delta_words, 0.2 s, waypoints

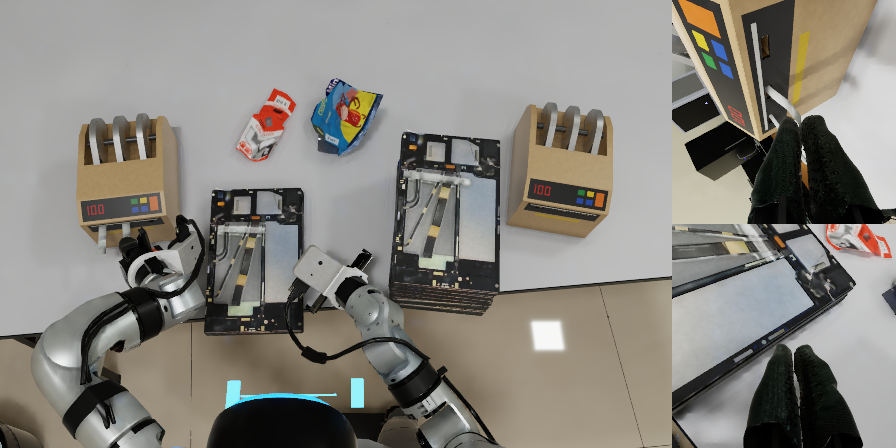R -27 883 326, -52 53 67, 59 -35 73, 0. L -311 855 334, -58 50 64, 9 83 -56, 1. Camera 944, 1 92 40, 100 -1 0

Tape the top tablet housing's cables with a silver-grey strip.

R right 1 away 1 tipaway 0 L right 1 down 1 tipaway 0 close 1
